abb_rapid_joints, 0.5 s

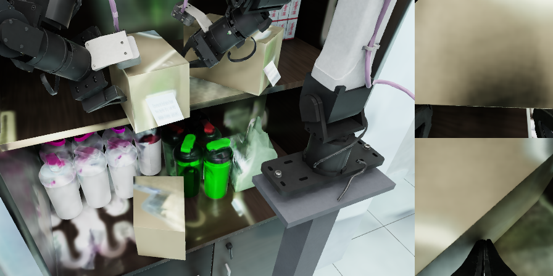R joints 4 87 36 -3 -39 -33, 318 -184 528, 42 66 -63, 79 -60 -11, 0. L joints -48 103 50 15 4 51, 302 -42 528, 47 -63 -62, -81 -3 -58, 85. Camera -287 29 830, 72 -33 -61, -40 -92 3
T_ROB_R: MoveAbsJ [3.7,86.6,35.6,-2.7,-39.1,-33.0], vmax, fine, tool0;
T_ROB_R: g_MoveTo 0.0;
T_ROB_L: MoveAbsJ [-47.6,103.3,49.8,15.1,4.4,50.9], vmax, fine, tool0;
T_ROB_L: g_MoveTo 85.3;

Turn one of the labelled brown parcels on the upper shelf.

T_ROB_R: MoveAbsJ [4.1,86.4,35.2,-2.9,-40.6,-33.3], vmax, fine, tool0;
T_ROB_L: MoveAbsJ [-47.4,102.0,49.2,15.5,5.1,50.9], vmax, fine, tool0;
T_ROB_L: g_MoveTo 84.5;
